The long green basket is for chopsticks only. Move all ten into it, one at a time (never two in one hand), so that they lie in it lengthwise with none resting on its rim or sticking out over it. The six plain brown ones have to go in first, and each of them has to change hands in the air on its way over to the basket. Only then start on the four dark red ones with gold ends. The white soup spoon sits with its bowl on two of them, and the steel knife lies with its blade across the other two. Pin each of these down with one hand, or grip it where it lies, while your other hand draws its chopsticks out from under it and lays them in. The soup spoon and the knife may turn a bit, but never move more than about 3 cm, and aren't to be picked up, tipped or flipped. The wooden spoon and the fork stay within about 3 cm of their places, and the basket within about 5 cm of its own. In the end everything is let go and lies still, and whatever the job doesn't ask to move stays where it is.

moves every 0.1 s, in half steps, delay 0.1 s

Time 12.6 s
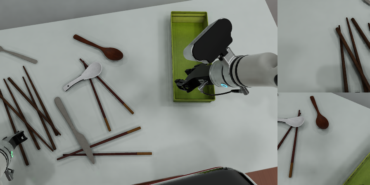C568 R525665325464587534569500572032e596612268 L413689293475586544587500549027e408603212

L501508504
L502510507
L502512509
L503508505
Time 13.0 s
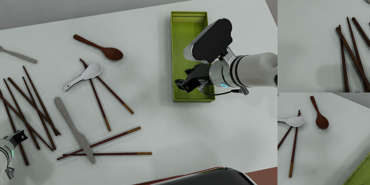C568 R525665325464587534569500572032e596612268 L413691294475586544587500549027e409604213

L503506503
L501506502
L502508500
L504506501
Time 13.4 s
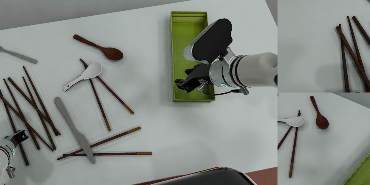C568 R525665325464587534569500572032e596612268 L412692294475587544587500549027e409604213

L504508501
L502508500
L502508499
L502508500
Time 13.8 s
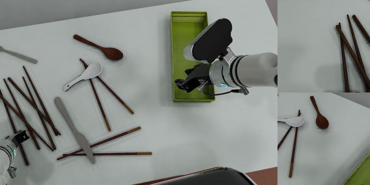C568 R525665325464587534569500572032e596612268 L413694294475586544588500548027e410605213

L502508499
L502506500
L504508499
L500500500
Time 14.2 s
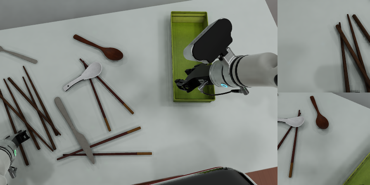C568 R525665325464587534569500572032e596612268 L412694295475586544588500548027e410605213

L500500500
hold
hold
hold
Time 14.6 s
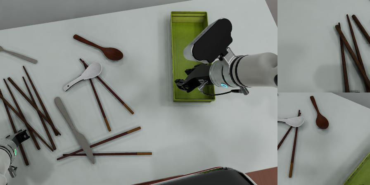C568 R525665325464587534569500572032e596612268 L413694295476586544588500548027e410605214

hold
R495500495500490500500 L502504500500500500492
R488498491500478500500 L504506501500500500492
R486498490500474500500 L504508501500500500475
R486496490502474500500 L506508499500500498479
R486496490500474500500 L508506500500500498490
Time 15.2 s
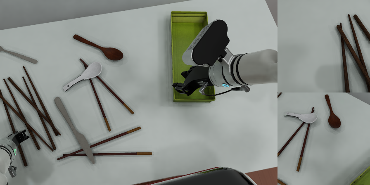C568 R523665322459587528557500582032e598610269 L412695295475586544588501548008e411605214

R486496490500474500500 L506504499500500500495
R483496492500476500500 L514500483500500500495
R484496490500476500500 L523498464500500498495
R484496490500474500500 L528498453
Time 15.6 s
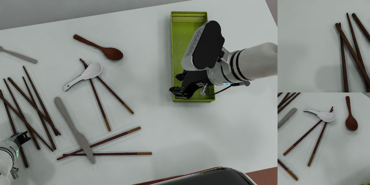C568 R520664320455587520540500591032e599607272 L414695293475586544588500548006e411606212

R484496488500474502500 L525500450
R486496488500474502500 L517472465
R486496490500476500500 L511442480
R491498496500486500500 L501450496
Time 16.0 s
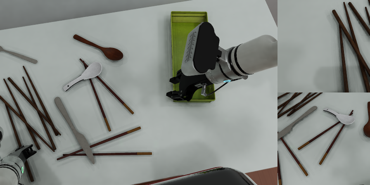C568 R517664317451587511522500598032e598605275 L419692285476587544588500548006e411606206

R489498493500484500500 L508454500500510502495
R488500489500478500500 L524442504500518502495
R489498493500484500500 L516452510502514500495
R492500492500484500500 L522478512500520500495
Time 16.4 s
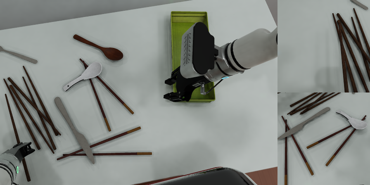C568 R515663316450586505509500600032e597603278 L422681285479586546591500542006e407602206

R488500489500476500500 L540490514500532500495
R485500486500474500500 L555488520502540500495
R484498488500474500500 L551488517502540500495
R483500486498474500500e481480526 L553486519502538500495
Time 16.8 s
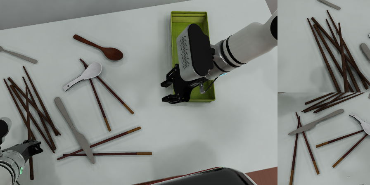C568 R513663314450586497492499600032e594601281 L430679287490587549598500520006e404597208

R481498485498474500500 L551486519502538500495
R484496490500476500500 L553486519502540499495
R486498490500476500500 L551488519502538499495
R490500491500486500500 L549488518500538500495e492476533
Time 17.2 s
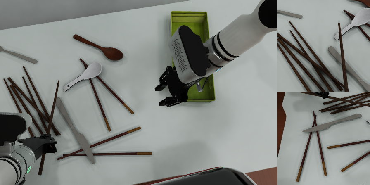C568 R510663311452587488474499597032e590598286 L441678290504586550600500492006e401592213

R493500496 L551488519500538500495
R497502497 L551486521502536500495
L551488519502538500495
L552488521502538500495
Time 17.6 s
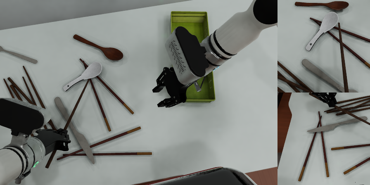C568 R509663310452587486470499595032e589597287 L452676293518587547594500465006e399587221

L551486521502538500495
L552486521502538499495
L552486521502538499495
L552486521500538500495
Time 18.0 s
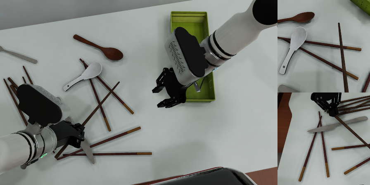C568 R509663310452587486470499595032e588598287 L463675296530587540580500440006e400580232

L554484522500538500495
L553482525502536499495
L554484522502536499495
L538490513500520498495
